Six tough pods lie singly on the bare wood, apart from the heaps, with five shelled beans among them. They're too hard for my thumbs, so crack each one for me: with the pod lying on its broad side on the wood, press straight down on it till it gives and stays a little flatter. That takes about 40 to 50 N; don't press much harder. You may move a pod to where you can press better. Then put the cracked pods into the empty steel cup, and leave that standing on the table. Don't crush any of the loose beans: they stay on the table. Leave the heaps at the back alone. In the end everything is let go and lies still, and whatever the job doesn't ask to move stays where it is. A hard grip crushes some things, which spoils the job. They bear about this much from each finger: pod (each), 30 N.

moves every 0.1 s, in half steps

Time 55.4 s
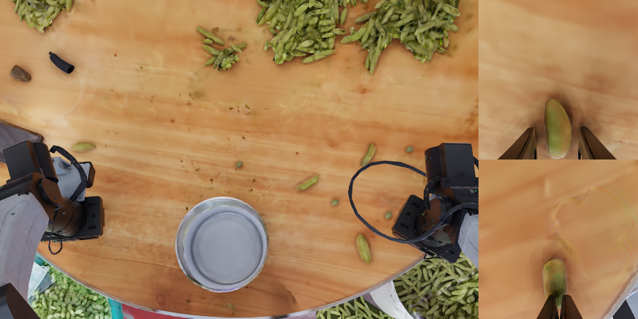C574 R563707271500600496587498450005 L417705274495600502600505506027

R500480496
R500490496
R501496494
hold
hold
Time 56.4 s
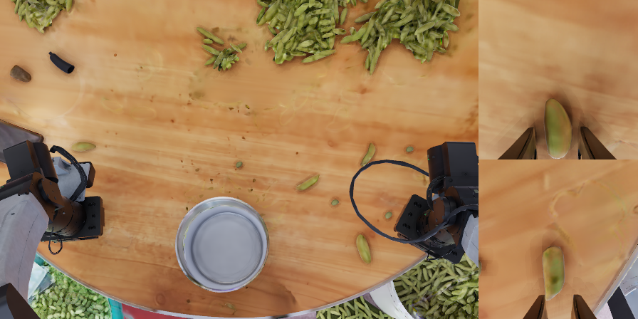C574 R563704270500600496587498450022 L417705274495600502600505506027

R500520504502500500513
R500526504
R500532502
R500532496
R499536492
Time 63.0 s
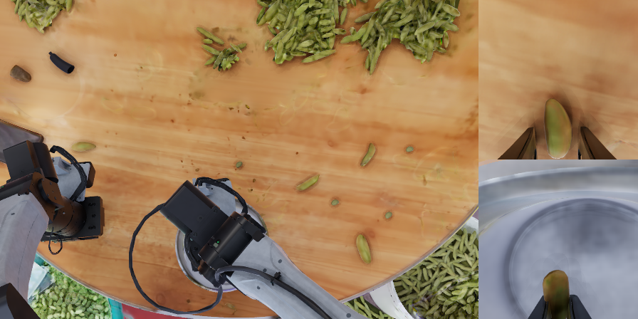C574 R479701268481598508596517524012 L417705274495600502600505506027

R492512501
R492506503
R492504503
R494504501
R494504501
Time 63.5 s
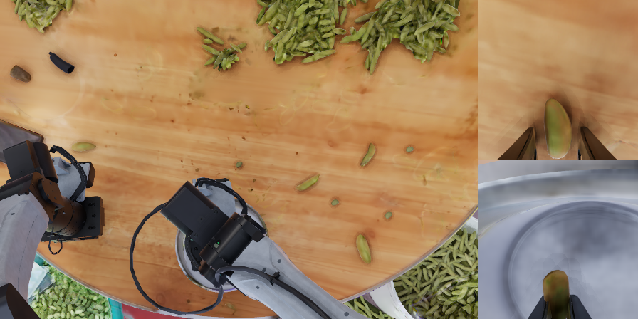C574 R478702268480598509596517524012 L417705274495600502600505506027

R496504500
hold
hold
hold
hold
hold
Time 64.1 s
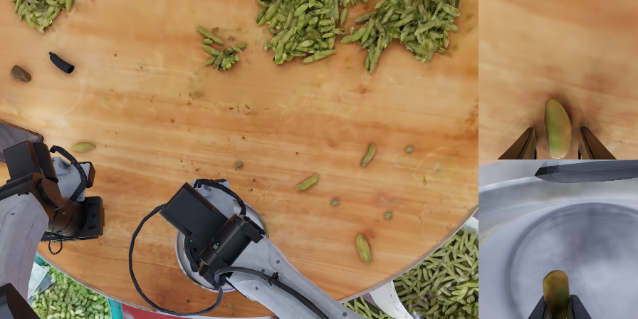C574 R477702268480598509595517525012 L417705274495600502600505506027

R500500500500500500520 L500500500500500500495
R500500500500500500520 L500500500500500500495
R500478500498500500513 L500500500500500500492
R502458500 L500498500500500500492
R500436500498500498500 L500498500500500500492
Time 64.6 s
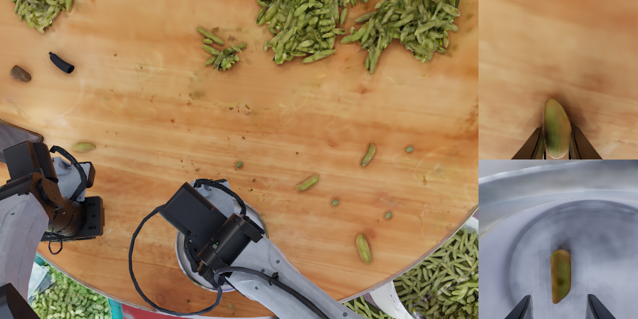C574 R478701268481598508595516525031 L417705274496600502600504506016

R498418504500498498500 L500498500500500500492
R501410504500498498500 L500498500500500500495
R510412499
R523418495499500496500 L506472501
R531420496499500496500 L512444501502498498500
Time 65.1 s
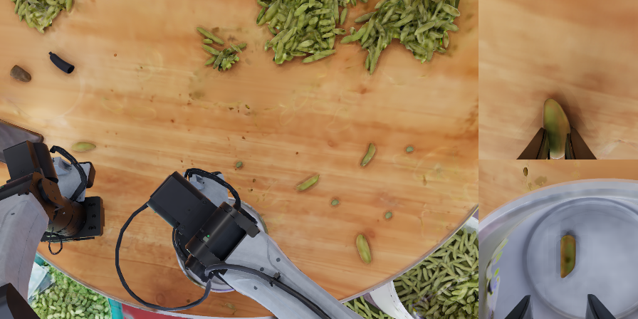C574 R478692268484598506595514526031 L418705273496600501600504506013

R536422499 L526422499504498497506
R542424501502500498500 L536402504510496497500
R552432502 L552402504510496497500
R558440505502500498500 L566410500509496495500
R566450506 L573420495507494493500
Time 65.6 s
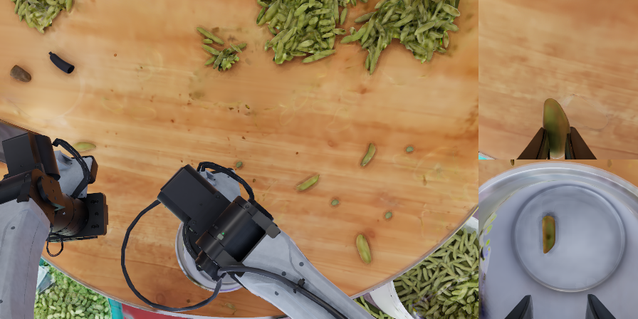C574 R483684267486599505595512527031 L423693273496600504600504506013

R573464499500500496500 L575424493507492491500
R579474496 L575426495509490491500
R577476496499500496500 L579428496509490491500
R577474498500498496500 L583434496509490493500
R575474497 L585440495509490493500
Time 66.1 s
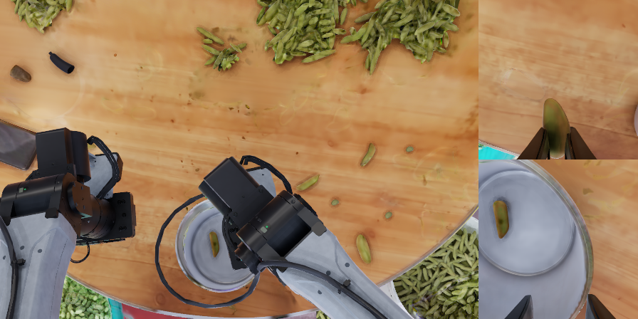C574 R498683267490599503596509527031 L439682271499600506600500507013

R577478496500498496500 L585446495511490491500
R577482496 L585452495511488491500
R575488497500498496500 L588460493511488491500
R573492495500498496500 L590468491509488491500
R571496497500496496500 L590476489507488491500
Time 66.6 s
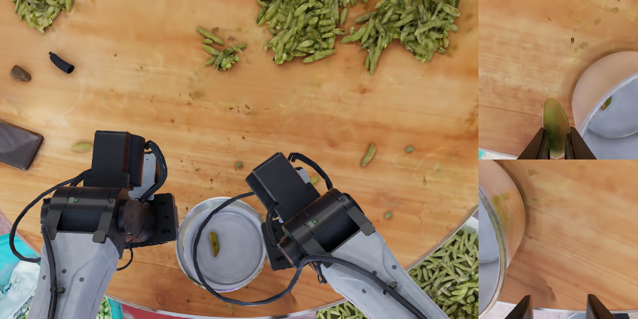C574 R511684266493600501596507528031 L457677270502599511600497508013

R569500497 L588482489507486491500
R567504498502496496500 L588488487507486491500
R564508500 L588490491509486491500
R560510503504496497500 L579496496511486491500
R558514505504498497500 L571504499511486491500
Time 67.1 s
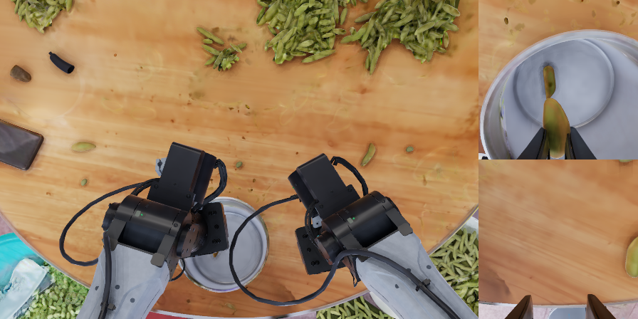C574 R523689264497600497596504529031 L473677267505599511599494510013

R554518507506498499500 L558518503511486491500
R554522507506498499500 L550528504511488491500
R552522506506498499500 L537542509513490492500
R547518510506498499500 L529550512513490492500
R533508510508498499500 L520536517513492492500
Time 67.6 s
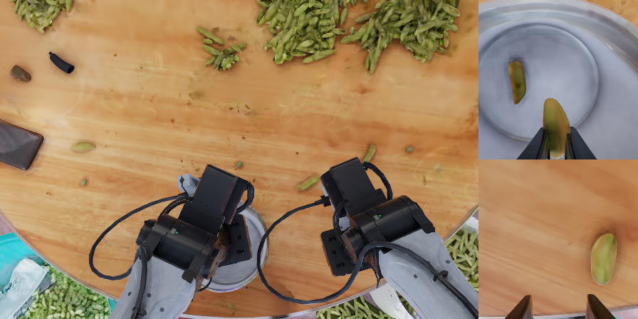C574 R534698264500600495595501530031 L481687264508599513598490515013

R527504509508498499500 L517530522513494492500
R523502509506498501500 L517528522513496494500
R525502507 L514532518511498493500
R521498507 L512524514509498495500
R518498504504500499500 L512516514509498495500
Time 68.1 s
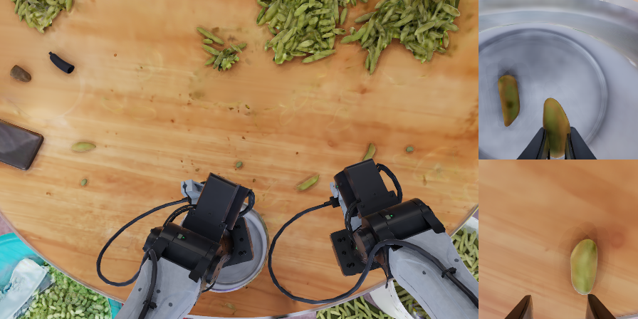C574 R538701264501600496595500531031 L482695265509598516598488517013

R516496504 L512510516509498495500
R518498504 L511512511507498495500
R518498502 L509514509504500497500
R520500502 L509514507
R520500502 L509514507
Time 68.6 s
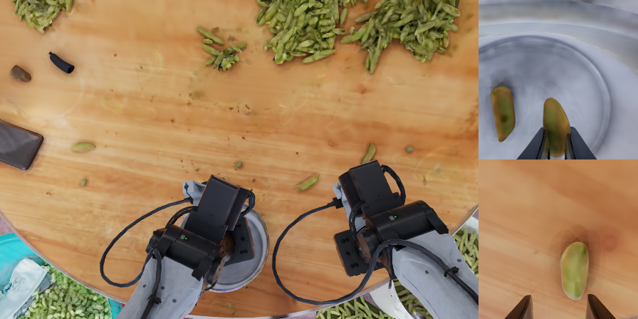C574 R540702264502600497595499532031 L482698265510598518598487517013

R518498502 L509510507
R512494503 L509504507
R508492503 L509500507
R508492501 L507498505
R508492501 L508498503
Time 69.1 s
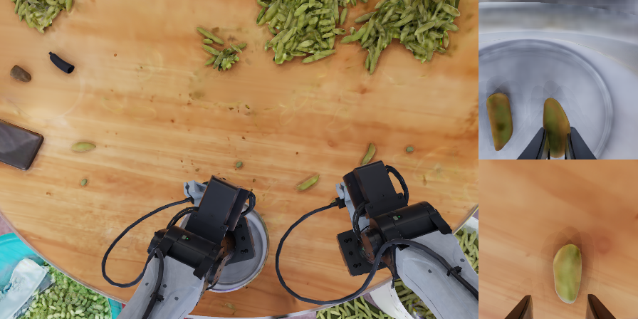C574 R541703265502600498595499532031 L482699266510598519598486517013

R508492501 L506498503
R506492501 L506498503
R504492500 L504498500
R502492498
R502494498
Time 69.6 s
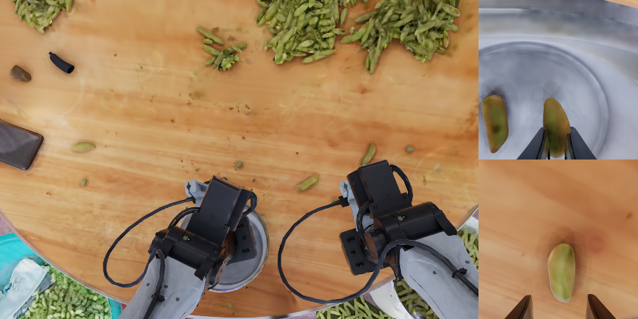C574 R541702265501600499595499531031 L483699266511597520598486517013

R500498496
hold
hold
hold
hold
hold
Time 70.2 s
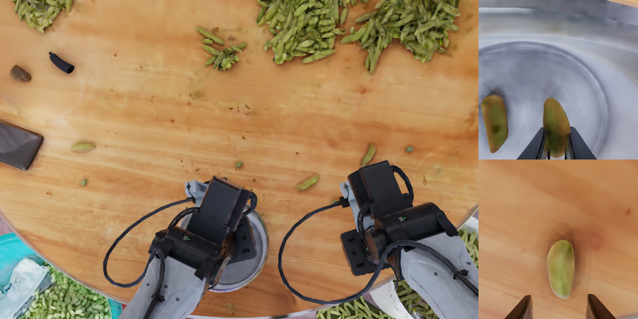C574 R542702265501600498595499531031 L483699266511597520598486517013

R502508502498498498476
R501516506498498498476
R501522506498498498488
R499530506
R500532504
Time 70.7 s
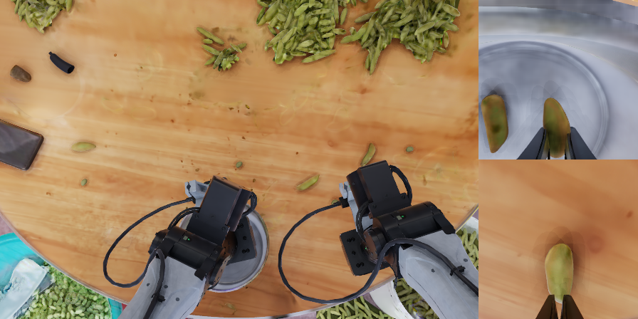C574 R542704265502600498595499532005 L483699266511597520598486517013

R500534504
R499530506
R499528506
R500532504498498500500
R500536502
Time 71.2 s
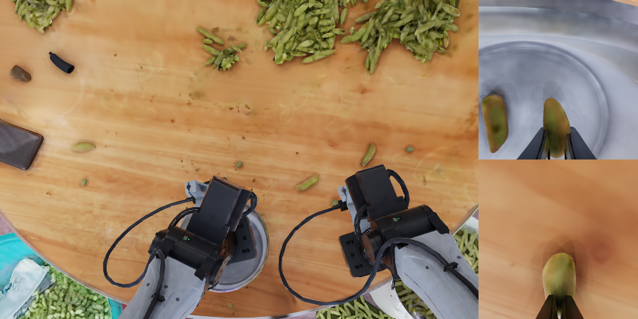C574 R542707264502600497595499532005 L483699266511597520598486517013

R500544500
R502554496494498499500
R503566490492498499500
R504578486490498497500
R506586485490500497500
R503584488492500499500
R503588488492500499500
R504592486492500499500
R504596486492498499500
R506600485492500499500
R506600485490500499500
R506602483490500497500
R506606483490498497500
R506608481490500497500
R507612479490500497500
R507616479488500497500
R507620477488500497500
R500500500500500500500
hold
R500496496
R501504494
R501488494
R501470494
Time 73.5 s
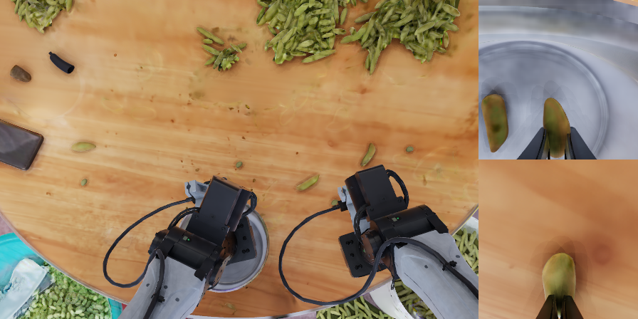C574 R542707263503600496595499532005 L483699266511597520598486517013

R500472496
R498476504
R497484510
R497490508
R497490512
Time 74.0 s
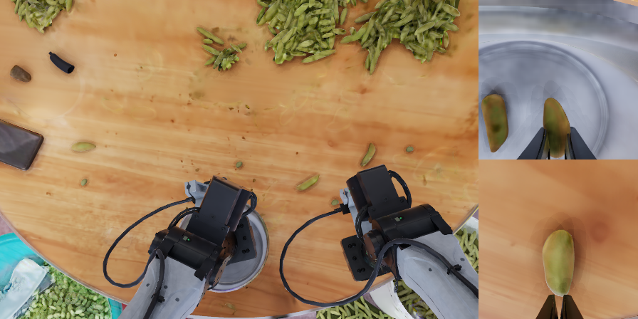C574 R543705262503600494595499532005 L483699266511597520598486517013

R497492512
R497494510
R498498504
hold
hold
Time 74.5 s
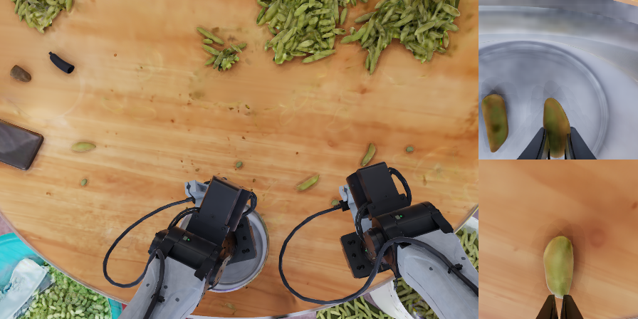C574 R542704263503600495595499532005 L483699266511597520598486517013

R497506506502500500527
R497510510504500502527
R497518510506500503515
R497524510506500503500
R500524504
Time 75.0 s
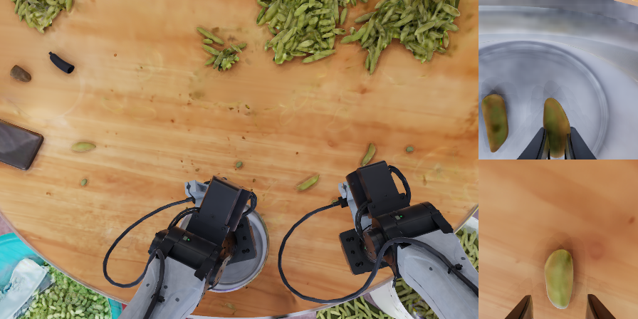C574 R542704265502600499595498532031 L483699266511597520598486517013

R500530496
R501534492
R503532490
R503532490
R503534490
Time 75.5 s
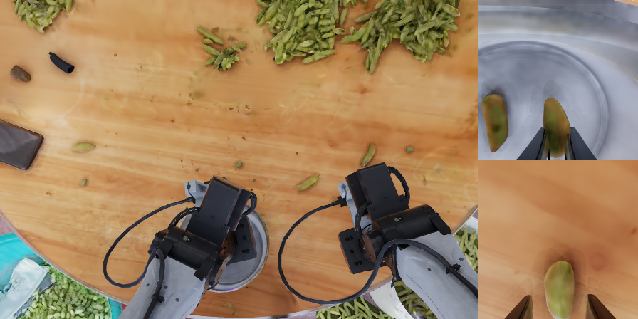C574 R542706266501600501595498532031 L483699266511597520598486517013

R503532488
R504530486494500499500
R504524486494498499500
R504524486494500499500
R504522486494500499500
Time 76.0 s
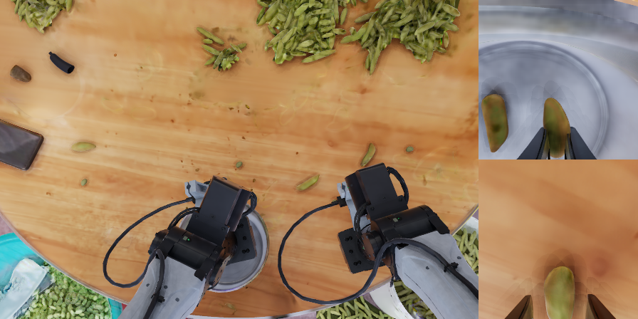C574 R542707266501600501595498532031 L483699266511597520598486517013

R504522486494500499500
R503520488494500499500
R501512494
R500504498
hold
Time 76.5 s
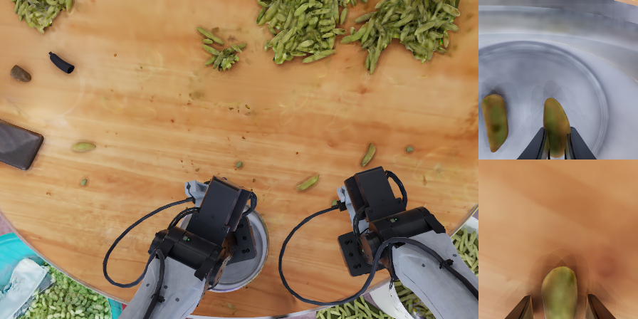C574 R542710265502600498595498532031 L483699266511597520598486517013

hold
R500502500500500500495 L500498500500500500520
R500502500500500500495 L500498500500500500520
R500500500500500500492 L500472500498494500512
R502500500500500500492 L500444502496488500500
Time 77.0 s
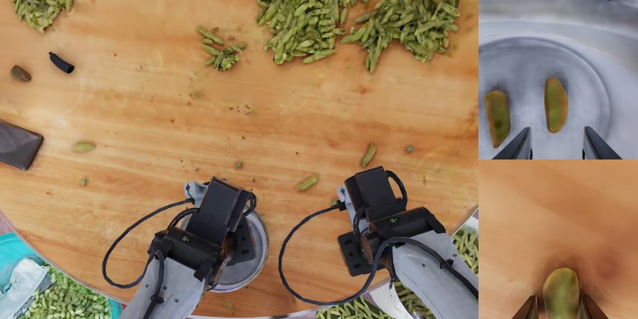C574 R542710265501600499595499532023 L482698265510598518597486518032

R502500498500500500492 L501420504496480498500
R500500498498500500492 L503408506494472497500
R500500498498500498494 L494414499490468499500
L486420496484466500500
R492472497500500500500 L474434499484466502500
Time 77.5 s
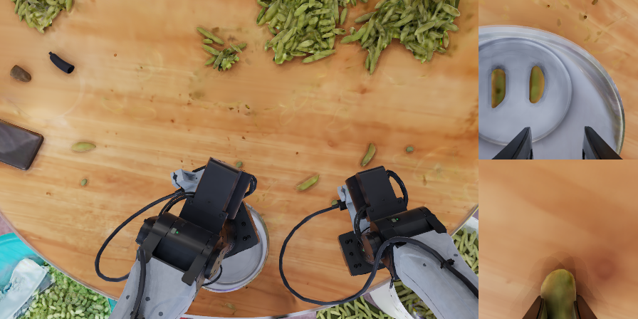C574 R542710265501600499595499532016 L484682267511598519594483531032

R486446498 L468442502486468502500
R470424500502500500507 L455464508486470502500
R453406508508502501500 L450480512488474502500
R436408508510504501500 L443496523488472500500
R434416500506506501500 L437506532486472500500
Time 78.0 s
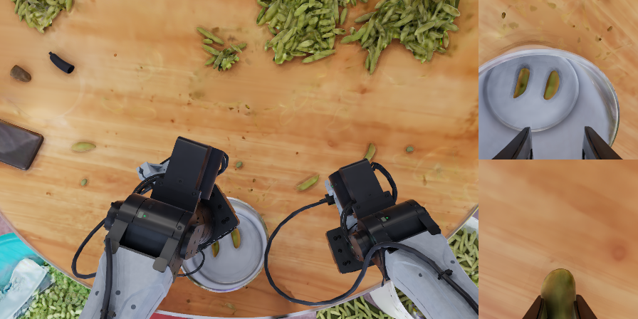C574 R535699266501600501594499533016 L476673270508598515586485549032

R434424498504508500500 L432516542486468500500
R436426498504508499500 L432520546488468500500
R434428500504510499500 L432522544488470500500
R432434499504510499500 L432524546490470501500
R432444499502510498500 L432526546490468499500
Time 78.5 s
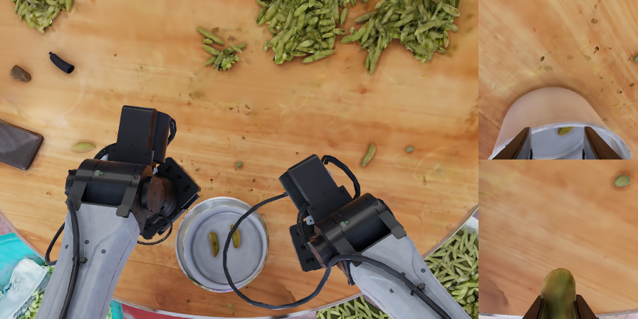C574 R522688267499600504595500533016 L464676278505599510575489565032

R430450497502510496500 L432530546490468499500
R428454499504510497500 L434530548490466499500
R423456500504510499500 L433530550492466501500
R421464502504510499500 L432532548492466501500
R421470504506510499500 L430532548492466501500
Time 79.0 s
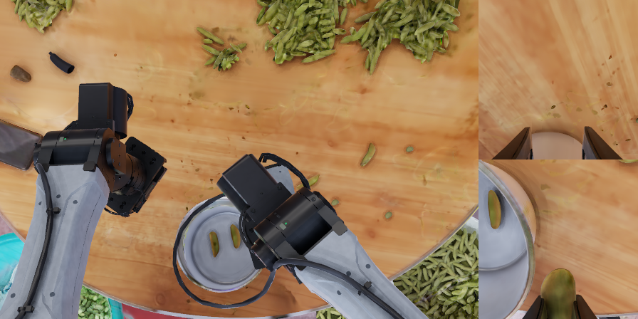C574 R504681268499600506595500531016 L451681287504600506558493581032

R421478502506510499500 L426534547492466503500
R421484502506510499500 L426536547492464503500
R425494503506510499500 L424536545491464505500
R431502503508510499500 L422536543491464505500
R443516503508508499500 L420538542489464505500
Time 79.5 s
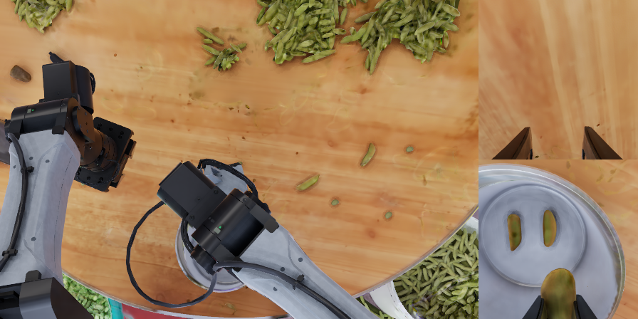C574 R489683269499600507596499528016 L438686297503600504540495592032

R449526506508508499500 L421538538487464504500
R457540509510508501500 L421540534487464504500
R462548513512506503500 L424542529487464504500
R472532511511504505500 L444534513487474504500
R483536508512504503500 L450532512487476504500
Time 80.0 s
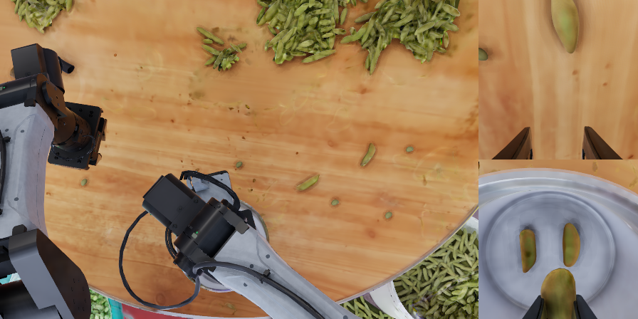C574 R484692269500600508596498526016 L427691306501600503523497597032

R485534508510504503500 L455530508487478504500
R485534506510504503500 L452530512487478504500
R485522504510502503500 L459530503488482502500
R485516504508502503500 L464530498488484502500
R485514504508502501500 L468528496488484502500
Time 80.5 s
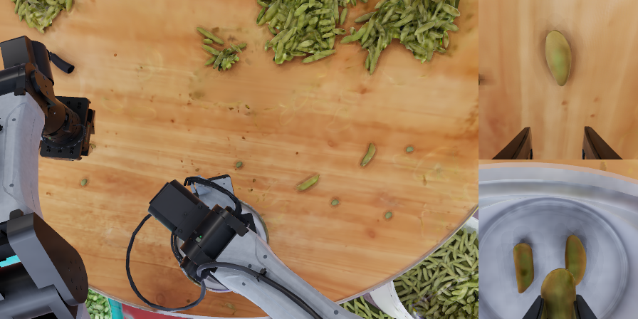C574 R483699269499599511597498525016 L422693310500600501512499599032

R487512504508502501500 L468528498490486503500
R492516501506502499500 L468528498490486503500
R492510499 L475528493490488503500
R492508501 L474526495490490503500
R492510499 L474526495490490503500
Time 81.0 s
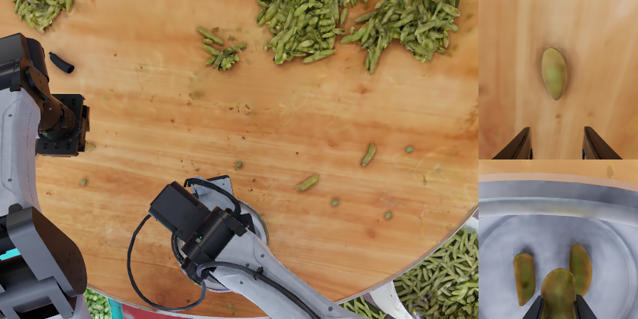C574 R483701270498599512597499525016 L419693311500600500507500600032

R494512499 L470528498490488503500
R494510497 L473528493490490503500
R492504499 L479526489490492503500
R492498499 L484524486490494503500
R492498499 L485524488490496501500
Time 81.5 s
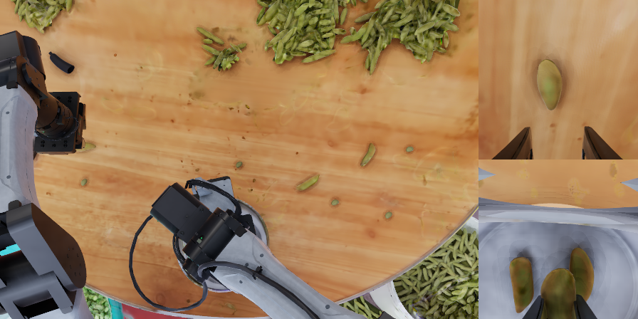C574 R483703270499599512597499525016 L418694312499600500505500600032

R492498499 L485524488490496501500
R494498499 L485524490490496501500
R494498499 L487522490492496501500
R496496501 L491512491494498501500
R498496502 L497502496
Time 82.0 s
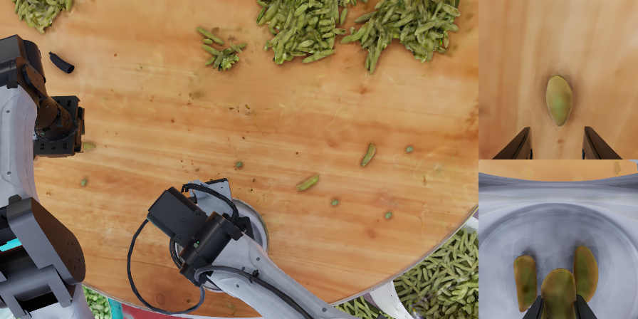C574 R482703269499599513597497524016 L416697311499600495503505600032

R498496504
R498496502
R498498502
R498496502
R498496502
R498498502
R498498502
hold
R498498502
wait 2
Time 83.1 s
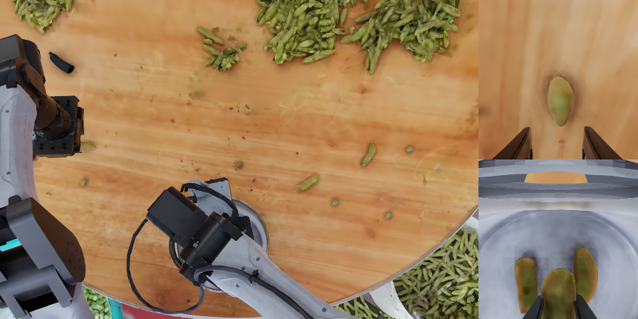C574 R482703270499599514597497524016 L416697311499600495503505600032

hold
hold
R500500500500500502516
R500498500500500502516
R500470498498508502510
R500442498496516503500
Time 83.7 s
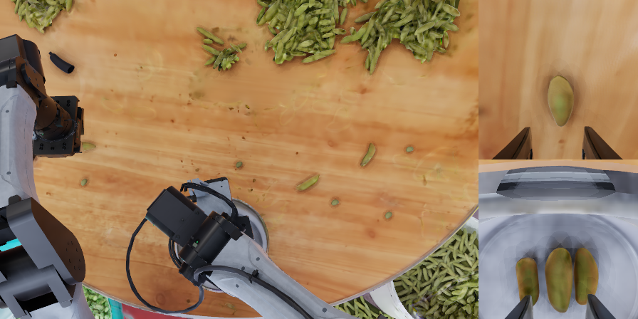C574 R482703270499599514597497524031 L416697311499600495503505600032

R502416498493530505500
R507404495491542505500
R519402492489548505500
R530402490488550502500
R545416496488548502500
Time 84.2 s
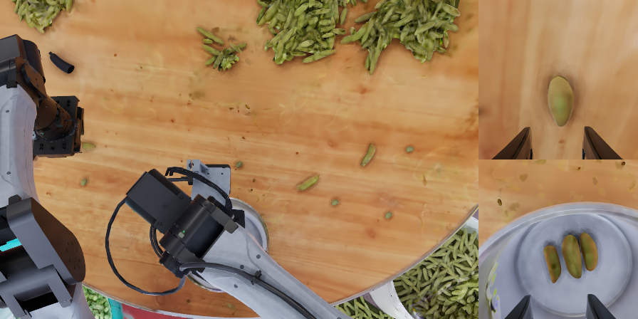C574 R479686272498599513600502501031 L416697311499600495503505600032

R558428505488546502500
R571446515488546502500
R576456522488546502500
R577468528489548505500
R577478532491548505500
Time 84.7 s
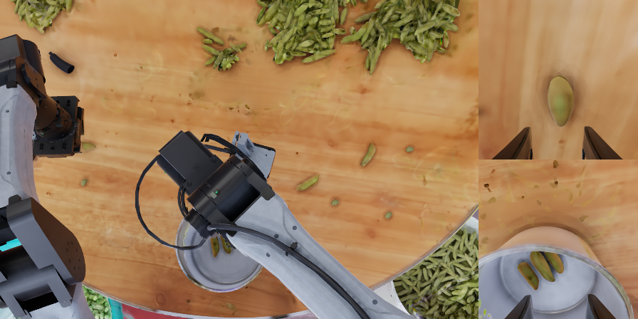C574 R490681277501600507597501476031 L416697311499600495503505600032

R573494531493548507500 L498510502500498500500
R573506531493550507500 L496520503500494500500
R569524527493550505500 L494528503502492500500
R563534530493550505500 L494532503502492500500
R557544529493550505500 L494530501500494500500
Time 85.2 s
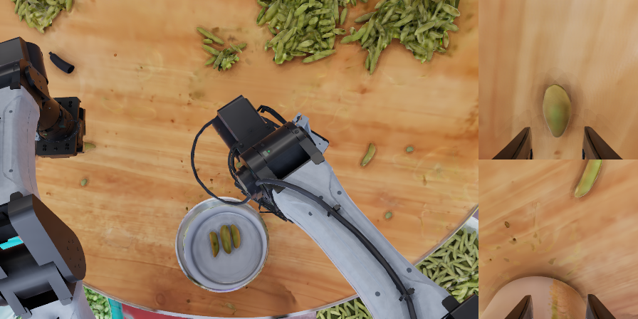C574 R505685286501600503583501444031 L416700312499600495501505600032

R551552529493550505500 L496528500
R536544517494538503500 L496522498
R531550512492534503500 L497518496
R529548510492532503500 L497516494
R531548508492532501500 L497518494
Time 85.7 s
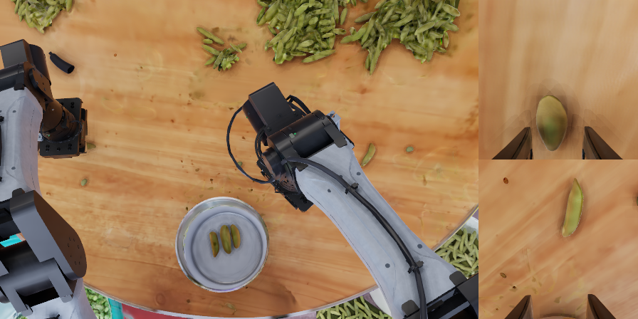C574 R512692291499600502568502427031 L415702313499600496500504600032

R528540503492524501500 L497516494
R524534501492522501500 L497516494
R520530499492518501500 L497516492
R522532499492518501500 L497516490
R523532497492518499500 L499516490
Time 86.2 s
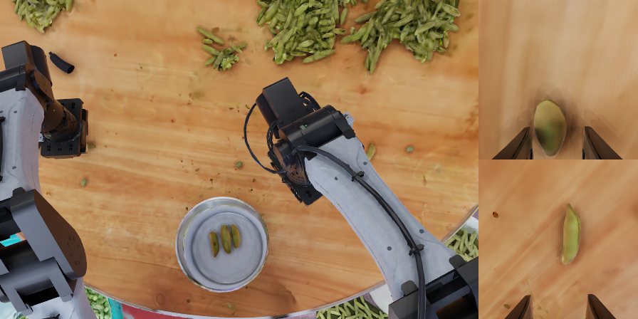C574 R515697294499600501560502420031 L415704313499600496500504600032

R519528492492514499500 L497514492
R517526492492512499500 L497514492
R519526492492512499500 L497514492
R523528493490514499500 L497516492
R521526491490512499500 L497516490
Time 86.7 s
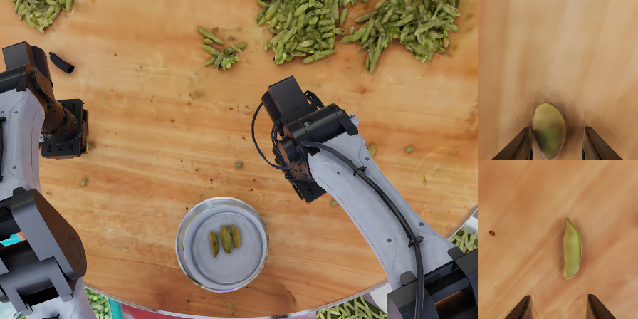C574 R516699295499600501555502417031 L415704313498600496500504600032

R518522488492510499500 L497516490
R514516488492506499500 L497514490
R512514485492506499500 L497512492
R512512485492504499500 L497512492
R512512485492504499500 L497512492
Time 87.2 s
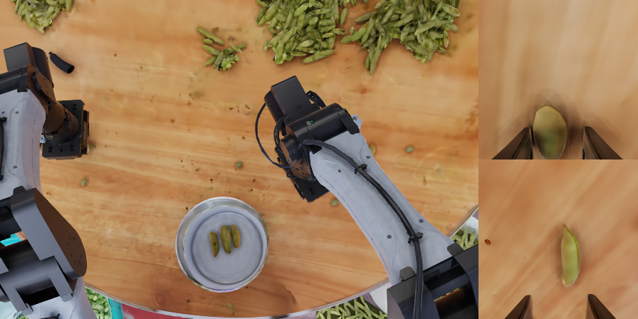C574 R517700295499600501553501415031 L415705313499600496500504600032

R510512487492504499500 L497510492
R507510489494502499500 L497506494
R505506493 L499506494
R503502492 L499506494
L499508494
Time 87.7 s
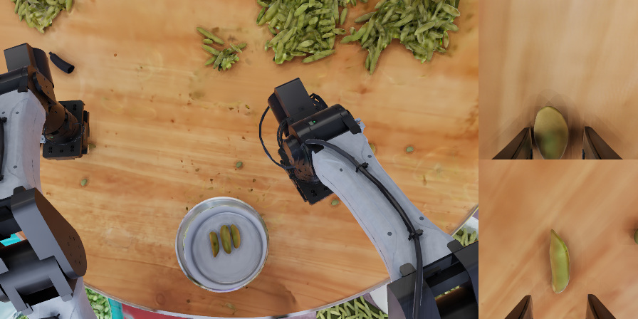C574 R518702294499600498552499415031 L415705313499600496500504600032

L497506494
L499506494
L499506494
L499508494
L499508494
R505512505 L497506494
R507522507500496500500 L497508494
R507522509 L499508494
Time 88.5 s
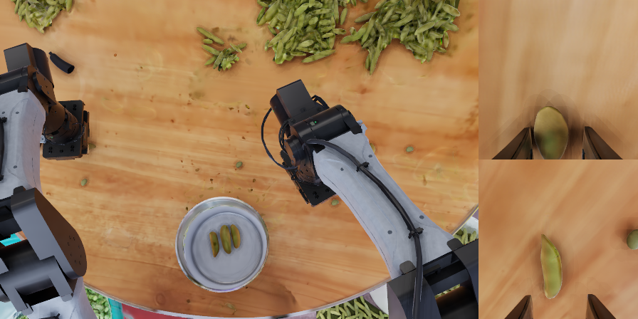C574 R519703293500600496552497414031 L415705313499600496500504600032

R502524512504494500500 L499506494
R499522512504494500500 L499508494
R497518512506494503500 L499508494
R496520514506494503500 L499508494
R497520512506496503500 L499506494
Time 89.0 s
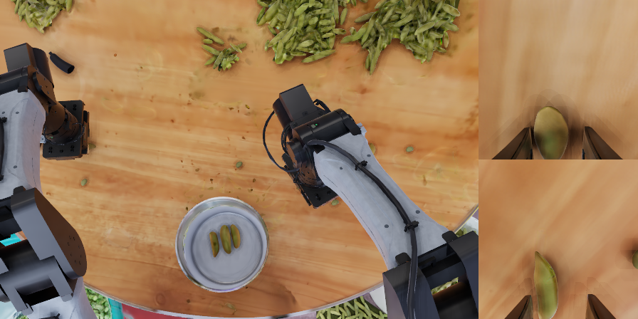C574 R520707293500600495553496415031 L415705313499600496500504600032

R496514514506496503500 L499506494
R494514513 L499506494
R494514513 L497508494
R495512511 L499506494
R497508510 L497506494
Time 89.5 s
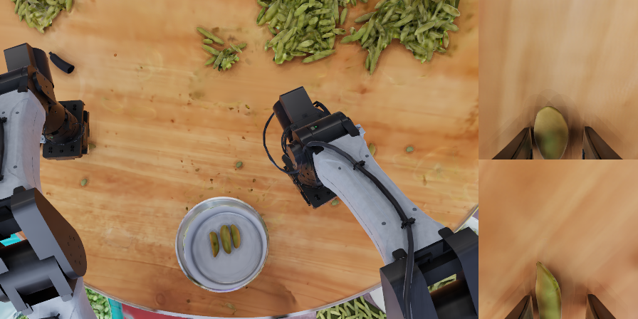C574 R520709293500600496554497416031 L415705313499600496500504600032

R497504510 L499506494
R497502510 L499506494
R497502510 L497506494
R497502510 L499508494
R497502508 L499508494
